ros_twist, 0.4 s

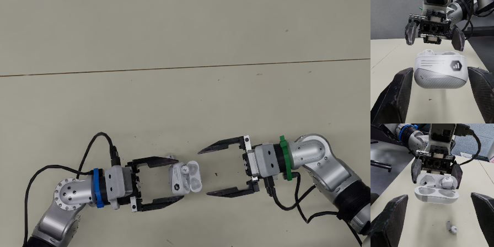R 229 -28 140, -15 98 -11, 97 17 19, 62. L 222 29 127, 11 -99 2, -99 -11 -6, 54. Camera 81 17 940, 28 -1 -96, -4 -100 0

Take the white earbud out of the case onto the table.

right_twist: {linear: {x: 0.013, y: 0.024, z: -0.003}, angular: {x: -0.64, y: -0.31, z: -0.03}}
right_gripper: {position: 0.063}
left_twist: {linear: {x: 0.004, y: 0.003, z: -0.019}, angular: {x: 0.35, y: -0.03, z: 0.09}}
left_gripper: {position: 0.012}
